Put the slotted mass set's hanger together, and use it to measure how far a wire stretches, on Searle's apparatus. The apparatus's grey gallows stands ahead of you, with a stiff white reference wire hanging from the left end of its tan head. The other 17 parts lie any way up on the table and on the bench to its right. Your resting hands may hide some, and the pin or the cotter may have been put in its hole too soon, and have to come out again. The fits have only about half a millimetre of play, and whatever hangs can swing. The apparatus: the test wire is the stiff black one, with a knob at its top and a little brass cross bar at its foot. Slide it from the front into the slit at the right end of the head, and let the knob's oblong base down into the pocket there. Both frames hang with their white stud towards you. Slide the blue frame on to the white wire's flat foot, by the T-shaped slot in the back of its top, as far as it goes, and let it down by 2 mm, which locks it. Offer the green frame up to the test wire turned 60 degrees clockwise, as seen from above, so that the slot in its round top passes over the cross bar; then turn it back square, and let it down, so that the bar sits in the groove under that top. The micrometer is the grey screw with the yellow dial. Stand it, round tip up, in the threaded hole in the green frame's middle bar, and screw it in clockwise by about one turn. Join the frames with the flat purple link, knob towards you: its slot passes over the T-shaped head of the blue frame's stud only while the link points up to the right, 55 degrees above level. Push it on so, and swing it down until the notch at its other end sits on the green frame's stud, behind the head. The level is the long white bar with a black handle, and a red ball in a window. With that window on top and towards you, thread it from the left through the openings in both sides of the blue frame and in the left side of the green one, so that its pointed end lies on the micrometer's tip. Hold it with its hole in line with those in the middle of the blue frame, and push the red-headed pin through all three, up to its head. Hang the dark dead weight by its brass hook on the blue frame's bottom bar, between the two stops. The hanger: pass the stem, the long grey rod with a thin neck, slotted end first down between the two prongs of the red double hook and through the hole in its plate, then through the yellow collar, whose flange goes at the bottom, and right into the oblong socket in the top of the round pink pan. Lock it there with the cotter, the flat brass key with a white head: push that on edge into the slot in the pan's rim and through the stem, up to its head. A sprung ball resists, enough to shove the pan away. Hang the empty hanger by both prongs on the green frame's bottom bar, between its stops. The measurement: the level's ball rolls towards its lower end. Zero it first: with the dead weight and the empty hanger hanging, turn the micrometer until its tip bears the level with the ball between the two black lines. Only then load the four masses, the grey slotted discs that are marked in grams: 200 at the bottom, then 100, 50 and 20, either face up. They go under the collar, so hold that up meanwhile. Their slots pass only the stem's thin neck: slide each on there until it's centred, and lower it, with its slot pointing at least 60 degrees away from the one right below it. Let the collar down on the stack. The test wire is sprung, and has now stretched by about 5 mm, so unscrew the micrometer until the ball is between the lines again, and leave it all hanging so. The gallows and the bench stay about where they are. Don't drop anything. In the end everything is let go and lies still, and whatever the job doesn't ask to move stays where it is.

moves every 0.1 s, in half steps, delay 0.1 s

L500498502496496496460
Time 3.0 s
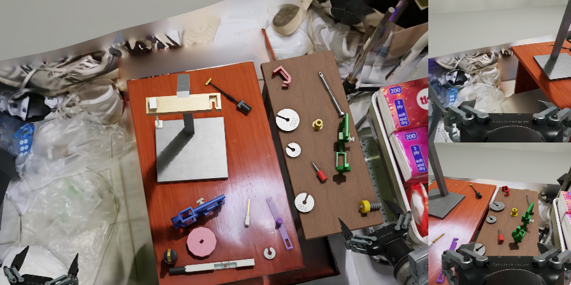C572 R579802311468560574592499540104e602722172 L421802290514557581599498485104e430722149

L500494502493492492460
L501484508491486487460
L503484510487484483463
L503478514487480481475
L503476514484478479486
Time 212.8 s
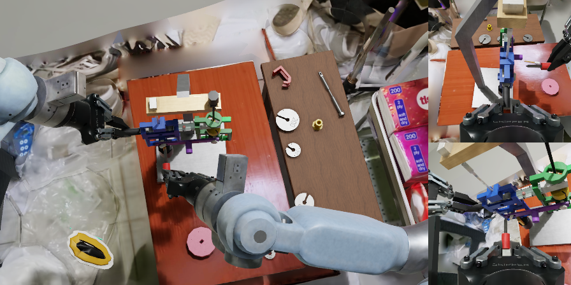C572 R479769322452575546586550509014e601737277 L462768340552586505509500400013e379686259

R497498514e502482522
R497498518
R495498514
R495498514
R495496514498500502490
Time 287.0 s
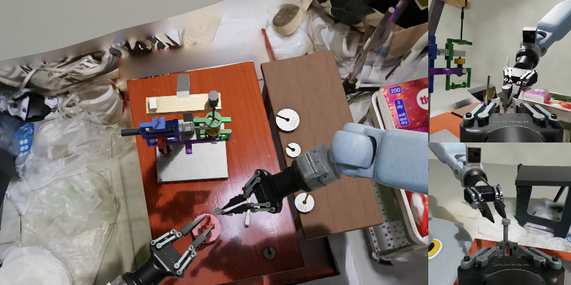C572 R506792305419551471465498594008e620687294 L502785300574500567567494426023e417741175

R498496498
R498496498
R498496498
R498496498
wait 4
L511500509
L519500517
L521498518502500498500
L511498509
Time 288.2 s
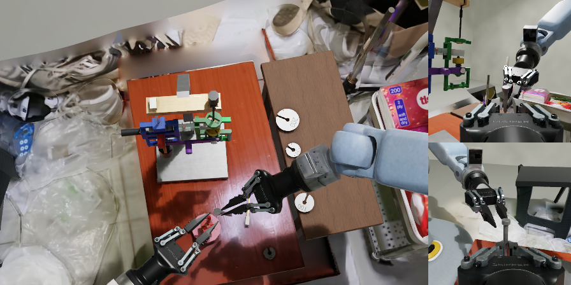C572 R506791305419551471465498594008e620687294 L504785302574500567567494426023e418743176

L509500507
L511498509
L513498511
L513500511
L513500511
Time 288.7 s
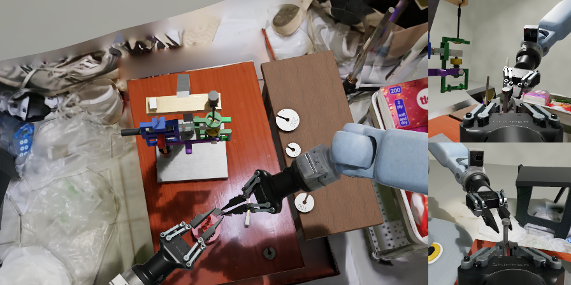C572 R506791305419551471465498594008e620687294 L507785304574499567567494426023e420745178

L511498511
L505498508
hold
hold
hold
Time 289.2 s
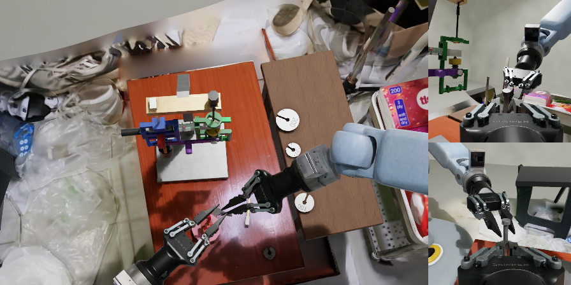C572 R506791305419551471465498594008e620687294 L508785306574499567567494426023e422746179

L502500500500500500478
L502500500500500500478
L500500500500500500487
L500500500500500500493
L500500500500500500493
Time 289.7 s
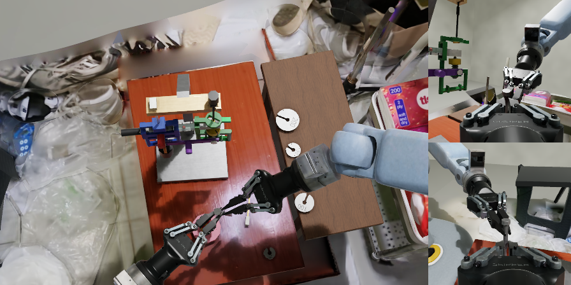C572 R506791305419551471465498594008e620687294 L508785306574499567567494426008e422746179

L500500500500500500493
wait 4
R500500502500500500514
R500500500500500500513
R500500500500500500511
hold
hold
hold
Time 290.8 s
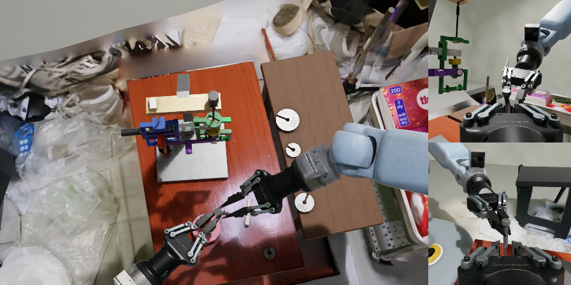C572 R506791305419551470465498593020e620687293 L508785306574499567567494426008e421746179

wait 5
R512492505
R525484508
R537476515 L496494506498500504493
R541472515 L493490515495500510493
R527484510e520498476 L493486511497500508493
R519490507e517504481 L485484511497498510493
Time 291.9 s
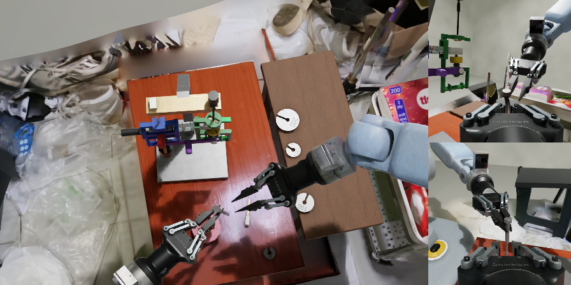C572 R513786307419551471464498593020e624684290 L508784307574504567567494426008e420745179

R520490505 L475492512491498519493
R515492507 L474490500491498521493
R504496506 L483490485495500516493
L490496477495500512493
L489498485495500508493
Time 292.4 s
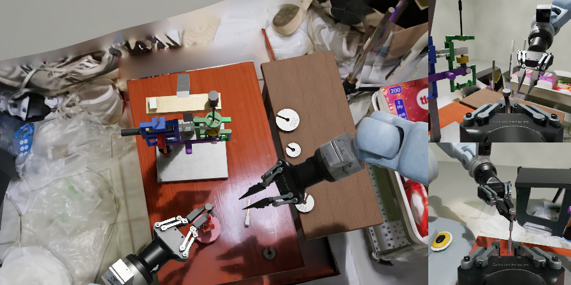C572 R516785308419551470465498593020e626684287 L503783307571519567569499427008e415741177

L493504490
L494510496500500504493
L496514496
L496516496498500502493
L498514496
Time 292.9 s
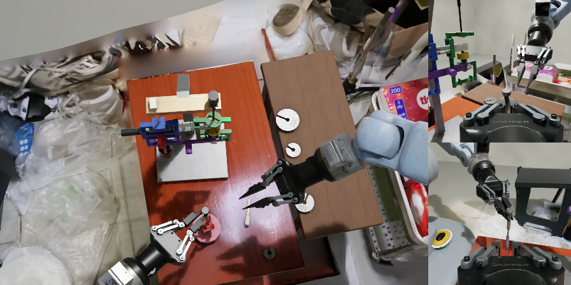C572 R516785308419551471465498593020e626684287 L501785306570523567569501428008e413739176

Re504508494 L500506496
Re504508494
hold
R502504498
R502504498
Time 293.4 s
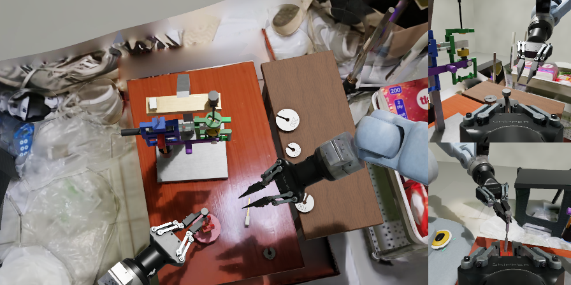C572 R516784309419551471465498593020e627685286 L501786305570524567569501428008e413739176

hold
hold
hold
R496518500502500496520
R492536501501500492520
R486556499503498488515
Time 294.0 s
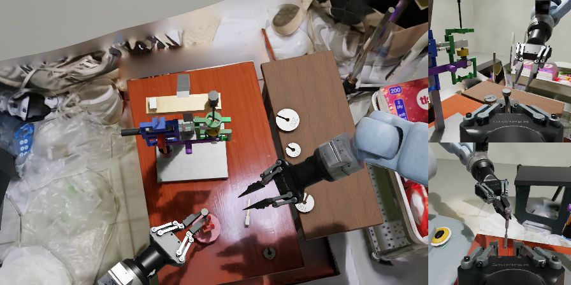C572 R515787309420553471465498594031e626685287 L501786305570524567569501427008e413739176

R486570499505498486500
R490552497501498490500
R490552497501498488500e481526513
R488566503505498484500e477532516
R480568499505498486500
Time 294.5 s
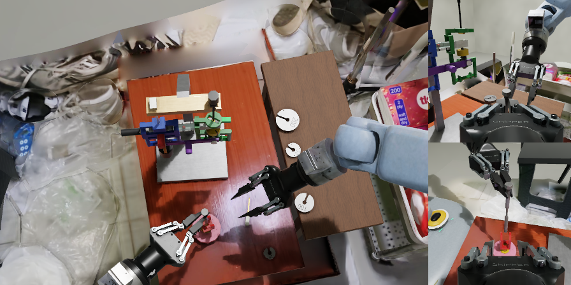C572 R513802309428563472463499593040e620690292 L501786305570524567569501427008e413739176

R488540501501500492500
R488536497502500494500
R486542497501500492500
R481542489500498494500
R486534495502500496500
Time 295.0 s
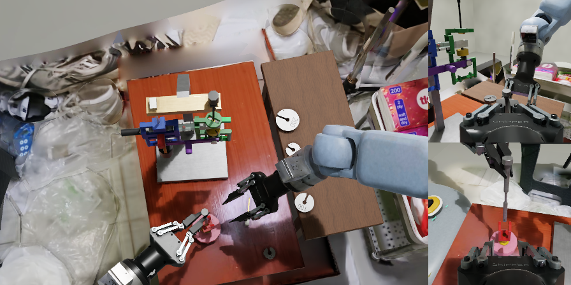C572 R509814309433569473462500593040e614696297 L501786305570524567569501427008e413739176

R492528497502500496500
R489518493
R490514495
R490514495
R490512495
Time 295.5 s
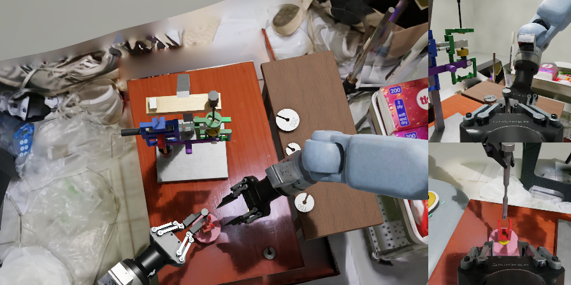C572 R506819308435571473462500593040e610699298 L501786305570524567569501427008e413739176

R490512495e496516498
R490512495e496516496
R492506497
R494502498
hold
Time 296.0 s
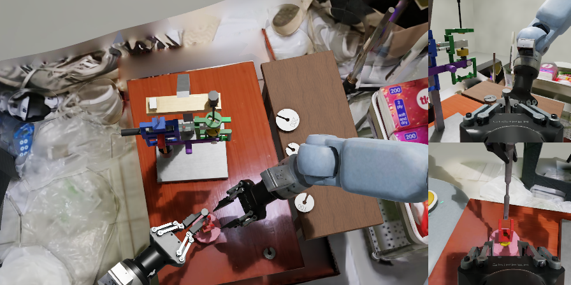C572 R504822307435571473462500593040e609702298 L501786305570524567569501427008e413739176

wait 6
L500510500
L500518502
L500524502498498502493
L500522502
L500522502
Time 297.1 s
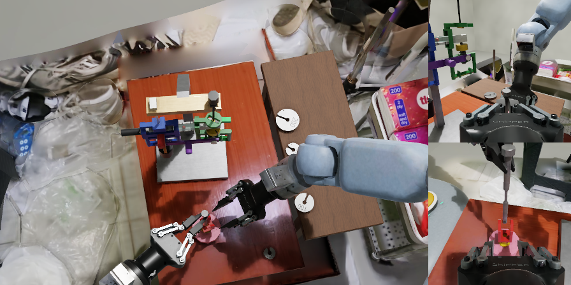C572 R504822307435571473462500593040e609702298 L501790305570525567569501427008e414740176

L500524504
L502520504
L502518504
L500514504
L500514502
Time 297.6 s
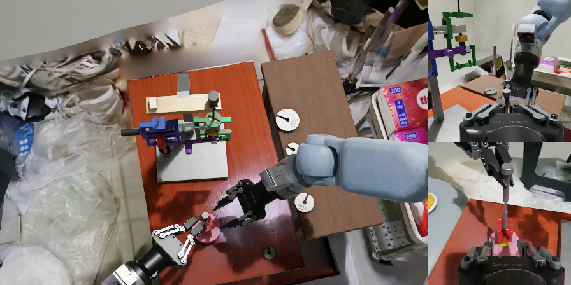C572 R504822307435571473462500593040e609702298 L501795305570525567569501428008e415741177

L502514502
L502514502
L502508502
hold
hold
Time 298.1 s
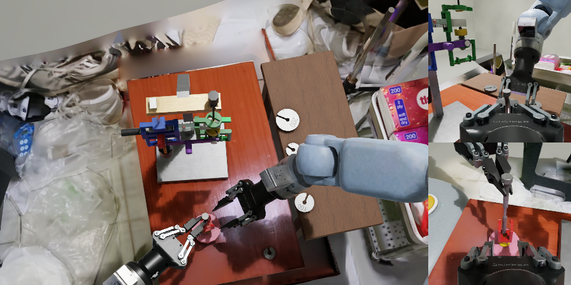C572 R504822307435571473462500593040e609702298 L501798305570525567569501428008e416742178

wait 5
L498500502
L498500504
hold
hold
hold
hold
L500502500500502498493
L500506500
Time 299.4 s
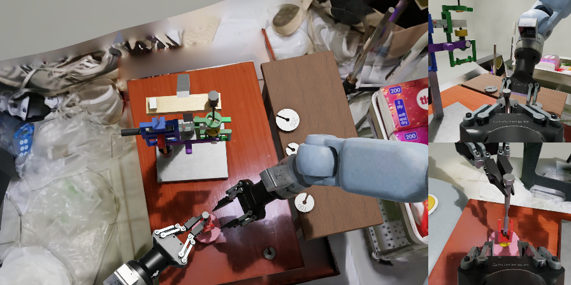C572 R504822307435571473462500593040e609702298 L501798306570525567569501428008e416743178

L500510500
L502510498
L500508498
L498506498
L498508498
